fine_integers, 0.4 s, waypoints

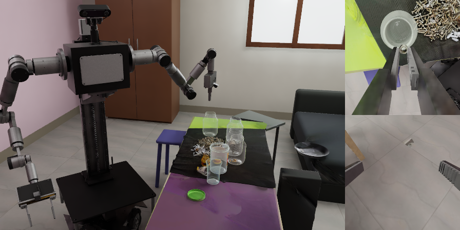R 393 -394 -48, 77 2 -64, 1 -100 -1, 92. L 85 740 266, 0 1 -100, 63 -78 0, 10. Base. Camera 1652 -445 860, -82 47 -34, 50 87 0
39307,-39443,-4787,-28253,-37,-13339,9200,8484,74042,26587,-29563,-10452,-80,989,0,0,0

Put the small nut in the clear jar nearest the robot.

39303,-39433,-4789,-28247,-40,-13351,9200,8908,76138,14556,-29558,-10824,-441,0,-33,-2,1
